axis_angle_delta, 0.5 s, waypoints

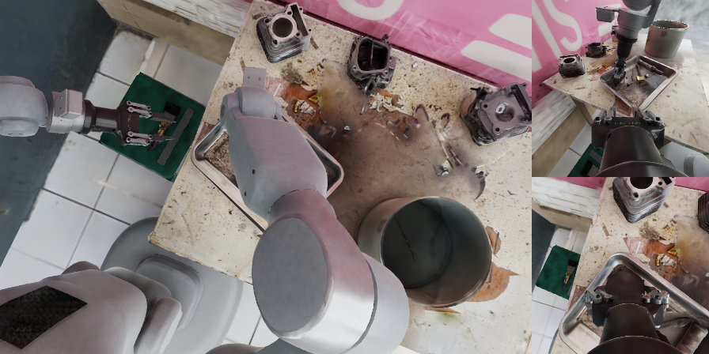R 538 -123 30, 17 5 -98, 27 -96 0, 96. L 434 45 107, 31 -67 -67, -91 -42 0, 39. Camera 351 -227 876, 9 4 -100, 39 -92 0

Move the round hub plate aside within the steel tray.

right position: -0.1 -0.1 -0.2; rotation: -0.26 0.96 0.02 0.6; gripper: 10.1
left rotation: 0.45 -0.63 -0.63 0.1; gripper: 2.8
